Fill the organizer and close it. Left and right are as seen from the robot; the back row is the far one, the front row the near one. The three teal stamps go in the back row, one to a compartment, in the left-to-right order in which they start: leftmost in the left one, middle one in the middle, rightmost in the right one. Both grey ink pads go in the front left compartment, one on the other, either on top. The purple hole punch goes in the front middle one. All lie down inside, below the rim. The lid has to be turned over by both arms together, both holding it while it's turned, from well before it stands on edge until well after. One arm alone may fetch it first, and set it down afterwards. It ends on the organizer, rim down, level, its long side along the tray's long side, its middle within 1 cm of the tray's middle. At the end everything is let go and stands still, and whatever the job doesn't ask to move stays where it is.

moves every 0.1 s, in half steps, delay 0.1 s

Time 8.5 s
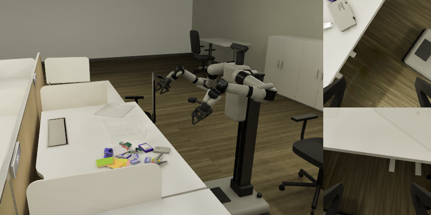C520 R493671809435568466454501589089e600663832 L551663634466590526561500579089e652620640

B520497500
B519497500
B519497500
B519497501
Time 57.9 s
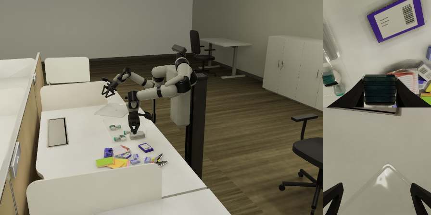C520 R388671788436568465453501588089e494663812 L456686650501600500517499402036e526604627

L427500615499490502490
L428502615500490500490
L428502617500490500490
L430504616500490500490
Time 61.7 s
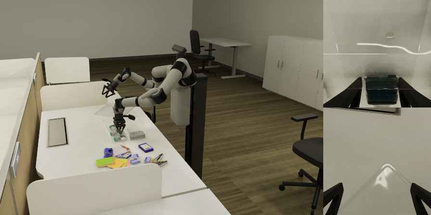C520 R388671788435568465454501589089e495663812 L430708696501600500534500406046e495625647

L488362473499488504520
L477370442496474505520
L483436391495450503511
L481484364496432501500
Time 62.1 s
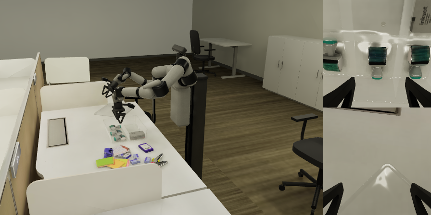C520 R388671788435568465454501589089e495663812 L428685691500600501543500410065e499614642

L486510350498426499500
L485512352500426500500
L483508358500428500500
L483508358500428500500
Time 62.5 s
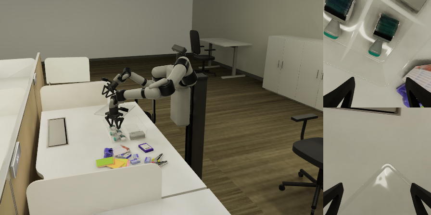C520 R388671788435568465454501589089e495663812 L425687664501600499581499441065e507611636

L485510358500426500500
L485512358500426500500
L486510361500428500500
L486512363500428500500
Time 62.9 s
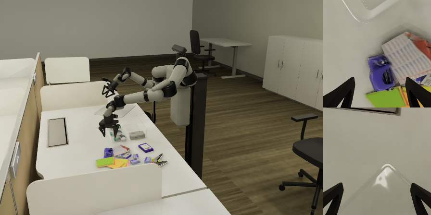C520 R388671788436568465454501589089e495663812 L422689635501600499599499488065e509612634

L491506425502458501500
L498502487503488499500
L496498511
L499496504
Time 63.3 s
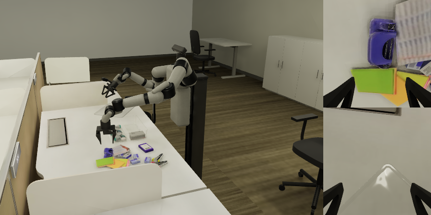C520 R388671788436568465453501588089e494663812 L420690620500600499599500514065e507614635

hold
L502496501
hold
hold
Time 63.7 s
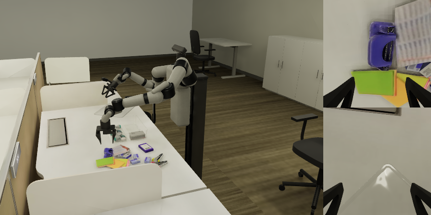C520 R388671788436568465453501588089e494663812 L420690621501600500599499513065e507615635

L497528489500508500500
L495560482500516500500
L499578485500512500500
L500576500503508499500
L494550506
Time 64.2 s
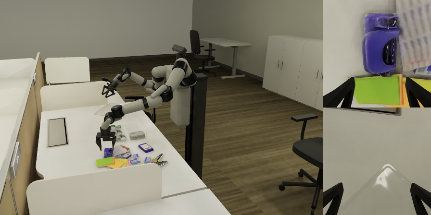C520 R388671788436568465453501588089e494663812 L420701617502600499600498506065e504620637

L494532506
L494524504
L495524503
L497522501
